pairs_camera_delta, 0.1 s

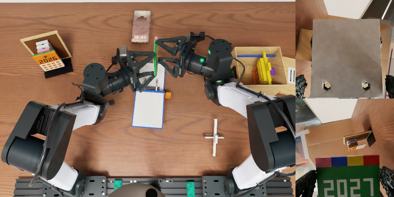R 38 -148 770, -89 -37 28, 7 49 87, 80. L 12 -101 746, 90 -42 15, -7 -48 -87, 92. Camera 883, 0 -34 -94

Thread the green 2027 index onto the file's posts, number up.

R: position x=+0 y=+0 z=+0 rotation rx=-0.1 ry=+0.1 rz=+0.1 grip=-41 | L: position x=-8 y=-1 z=-5 rotation rx=+0.8 ry=+0.1 rz=-0.5 grip=+1
